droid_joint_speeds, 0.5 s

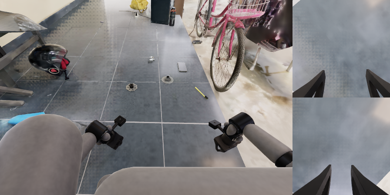R joints 4 45 -15 -106 12 74 -22, 387 -307 78, 4 2 -100, 40 -92 0, 28. L joints 10 41 -16 -113 3 57 -24, 428 217 77, 28 -19 -94, -57 -82 -1, 58. Torso joints 36. Base. Camera 63 60 769, 70 0 -72, 0 -100 0

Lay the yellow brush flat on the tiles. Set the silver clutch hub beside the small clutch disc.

[0.00, 0.00, 0.00, 0.00, 0.00, 0.00, 0.00, 0.69, 0.00, 0.00, 0.00, 0.00, 0.00, 0.00, 0.00, 0.34, 0.000, 0.040, -0.002, 0.000]
